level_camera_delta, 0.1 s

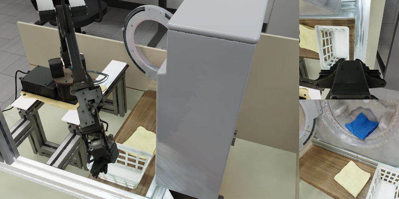R -99 582 460, 9 98 19, -34 21 -92, 24. Camera 705, 0 64 77, 100 0 0

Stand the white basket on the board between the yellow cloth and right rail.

R498500502502500502499
